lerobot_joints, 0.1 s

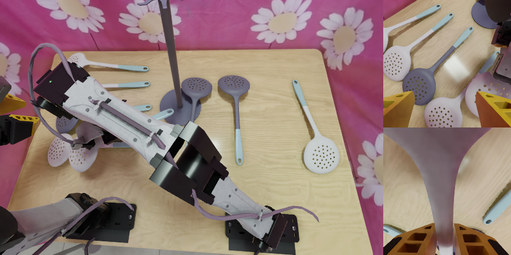R joints 61 139 139 -92 5 -59, 231 165 103, 5 -7 -100, 86 51 1, 14. L joints 53 82 79 -89 42 92, 223 349 224, 52 -40 -75, -61 -79 0, 60. Camera 64 -47 614, 34 5 -94, 6 -100 -3
{"right_j1.pos": 61.2, "right_j2.pos": 139.2, "right_j3.pos": 138.6, "right_j4.pos": -91.6, "right_j5.pos": 5.0, "right_j6.pos": -58.9, "right_grip.pos": 15, "left_j1.pos": 53.4, "left_j2.pos": 81.8, "left_j3.pos": 79.2, "left_j4.pos": -88.9, "left_j5.pos": 41.8, "left_j6.pos": 92.1, "left_grip.pos": 64}

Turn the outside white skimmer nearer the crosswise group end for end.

{"right_j1.pos": 61.0, "right_j2.pos": 138.5, "right_j3.pos": 136.0, "right_j4.pos": -91.9, "right_j5.pos": 4.1, "right_j6.pos": -44.7, "right_grip.pos": 10, "left_j1.pos": 53.4, "left_j2.pos": 81.8, "left_j3.pos": 79.2, "left_j4.pos": -88.9, "left_j5.pos": 41.8, "left_j6.pos": 92.1, "left_grip.pos": 64}
